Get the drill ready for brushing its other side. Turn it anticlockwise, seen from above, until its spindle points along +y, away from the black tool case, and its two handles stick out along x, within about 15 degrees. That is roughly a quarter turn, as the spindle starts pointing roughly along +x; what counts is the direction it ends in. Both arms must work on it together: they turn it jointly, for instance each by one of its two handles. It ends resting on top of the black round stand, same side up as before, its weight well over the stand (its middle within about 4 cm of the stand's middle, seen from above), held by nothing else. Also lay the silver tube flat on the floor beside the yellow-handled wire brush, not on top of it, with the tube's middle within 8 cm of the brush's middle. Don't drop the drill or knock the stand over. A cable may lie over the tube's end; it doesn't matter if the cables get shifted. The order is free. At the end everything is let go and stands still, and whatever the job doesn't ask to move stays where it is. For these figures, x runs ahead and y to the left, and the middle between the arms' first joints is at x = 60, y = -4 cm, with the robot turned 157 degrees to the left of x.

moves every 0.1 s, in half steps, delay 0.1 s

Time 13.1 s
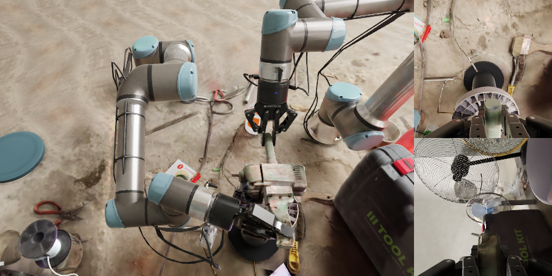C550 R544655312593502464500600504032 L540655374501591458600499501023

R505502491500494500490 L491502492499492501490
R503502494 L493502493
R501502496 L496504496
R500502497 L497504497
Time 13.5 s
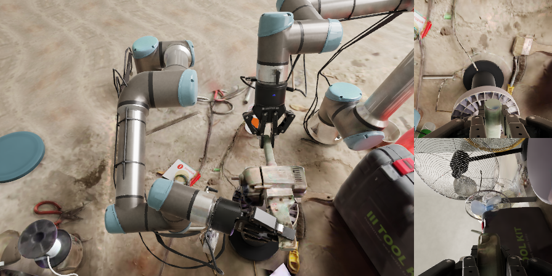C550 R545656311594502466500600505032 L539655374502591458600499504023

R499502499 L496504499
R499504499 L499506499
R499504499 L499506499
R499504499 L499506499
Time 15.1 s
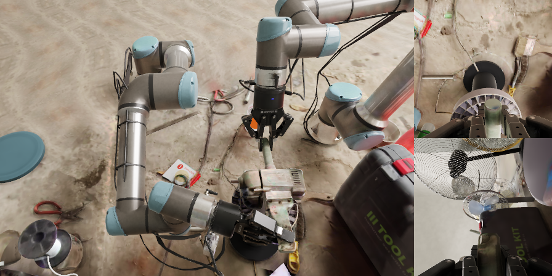C550 R545658311594502466500600504032 L539658373502591458600500504023

R499500499500500500540
R499500499500500500540
R497500500500500500540
R499500501500500500540
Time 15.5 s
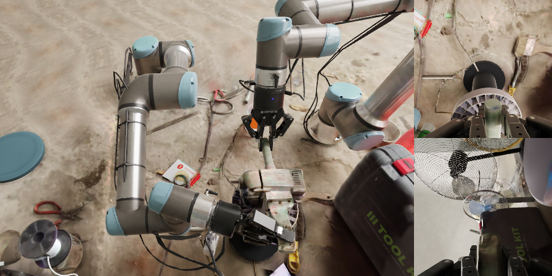C550 R544658311594502466500600504050 L539658373502591458600500504023

R500502500500500500538
R500502500500500500524
R500502500500500500516
R500502500500500500515
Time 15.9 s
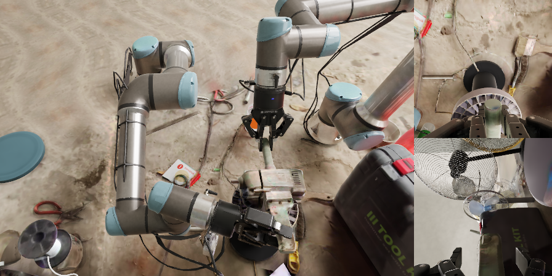C550 R544658311594502466500600504085 L539658373502591458600500504023

R500502500500500500506
hold
hold
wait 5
R471478512
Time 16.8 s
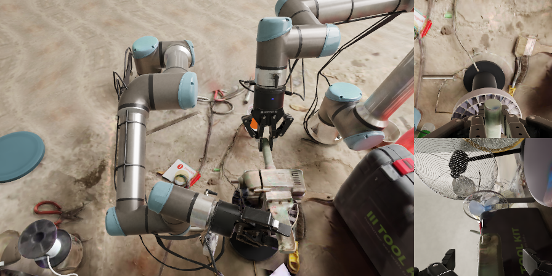C550 R544658311594502466500600504088 L539658373502591458600500504023

R440458522
R406430534502506504500
R381406543502512507500
R364396547503518511500
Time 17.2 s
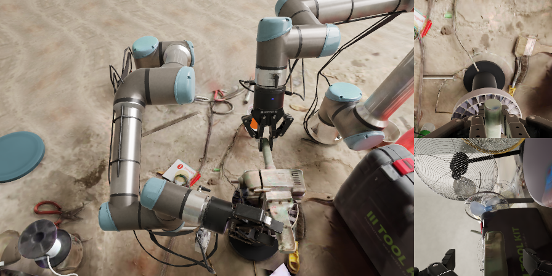C550 R537654313594503465499600505088 L539658373502591458600500504023

R392416540502516510500
R388414542502520510500
R382412542502522513500
R369404544504524514500
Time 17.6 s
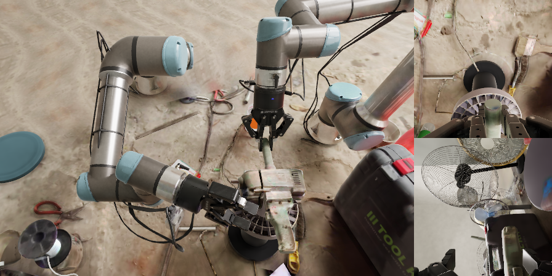C550 R522643317590507458495600507088 L539658373502591458600500504023

R360396546502526515500
R390418536502520513500
R386418537502522513500
R382414536504522514500
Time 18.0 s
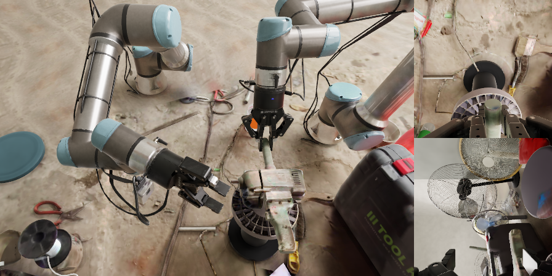C550 R507633322585513449490599509088 L539658373502591458600500504023

R368406540504524514500
R358398542505526515500
R389418535502520513500
R386416535502522513500
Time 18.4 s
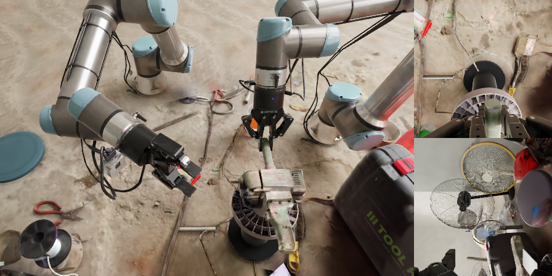C550 R491622326579519441485598512088 L539658373502591458600500504023

R382414536502522513500
R368404537504526514500
R358398539505526515500
R388418532502522513500
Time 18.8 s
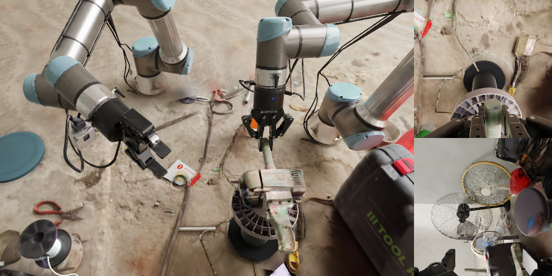C550 R476612330572524434481597515088 L539658373502591458600500504023

R386416532504522514500
R380414532504522514500
R367406534504524514500
R356396535504526517500
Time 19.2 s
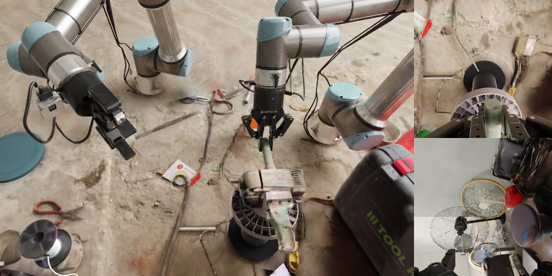C550 R462602333564529429478596519088 L539658373502591458600500504023

R388416529502520513500
R384414531502522513500
R388416529502520513500
R384414528502522513500
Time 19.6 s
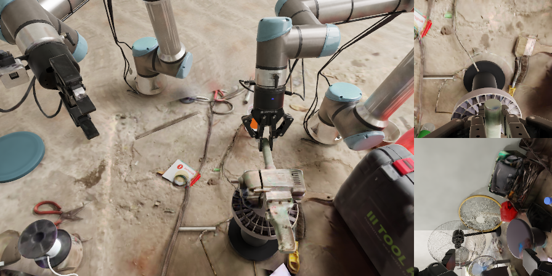C550 R447592337555533423474594522088 L539658373502591458600500504023

R411432522502516510500
R440450516502512507500
R467470510502506504500
R483482507
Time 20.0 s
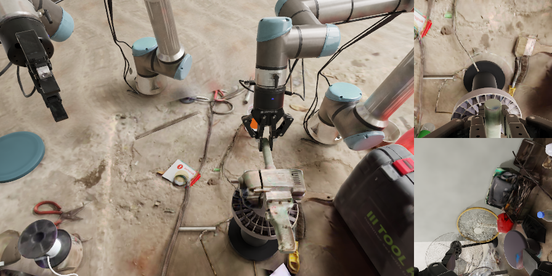C550 R436585339549536420472593525088 L539658373502591458600500504023

R493488505
R496490504
R499492504
R500492503
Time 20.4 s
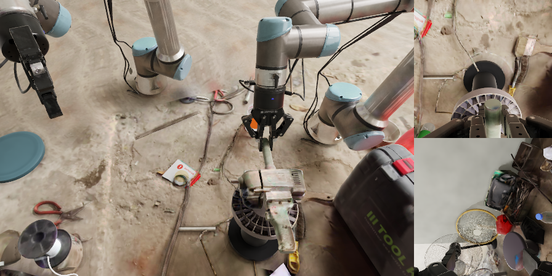C550 R435584339548537420472592526088 L539658373502591458600500504023

R502494504
R503494503
R501496501
R501496501
R501496501
R501496501
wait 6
L500500500500500500528
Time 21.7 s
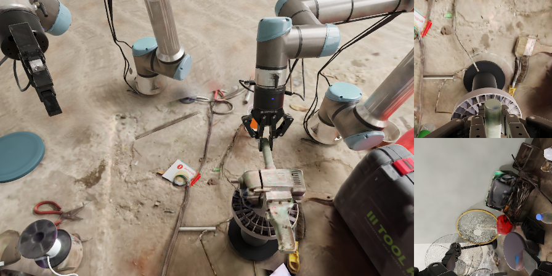C550 R435583339548537420472592526088 L539658373502591458600500504023

L501500501500500500528
L501500501500500500528
L501500501500500500528
L500500500500500500525
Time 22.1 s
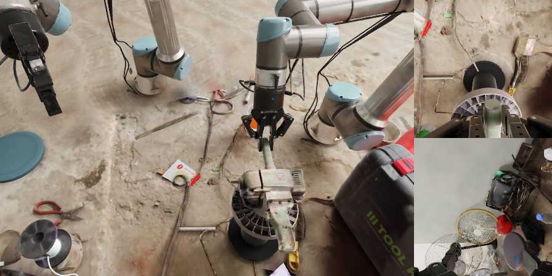C550 R435583339548537420472593525088 L539658373502591458600500504043

L500500500500500500508
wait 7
L497466506
L495434509
L487412512500488500500
